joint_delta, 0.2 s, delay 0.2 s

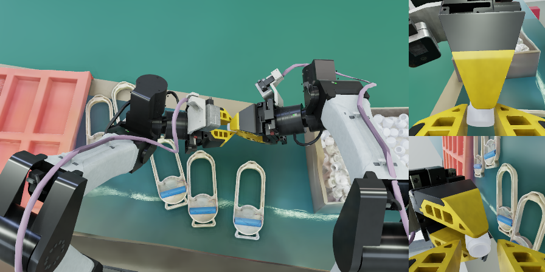R joints 9 114 86 -60 -65 -4, 346 -25 167, -13 90 -42, 15 -40 -90, 30. L joints -14 99 45 28 61 28, 346 -5 163, 21 -95 -21, -98 -20 -9, 20. Camera 53 -6 823, 37 7 -93, 17 -98 0

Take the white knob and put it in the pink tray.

R433490545402565436500 L613448557154550734496
